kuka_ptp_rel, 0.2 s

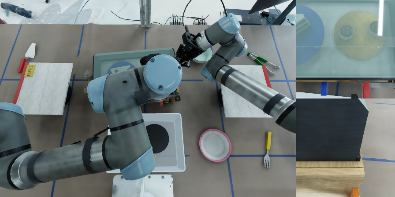R joints 52 -42 43 -12 142 -14, 640 -172 88, -5 58 -81, 100 8 0, 9. L joints -24 -150 -97 -70 -93 -79, 405 -56 231, 23 2 -97, 9 -100 0, 1. Camera 177 -26 811, 35 -1 -94, -2 -100 0

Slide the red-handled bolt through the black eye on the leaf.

R: PTP_REL {A1 0.59, A2 -1.49, A3 3.49, A4 -4.73, A5 0.26, A6 -2.35}
R: GRIP(0.0)
L: GRIP(0.0)
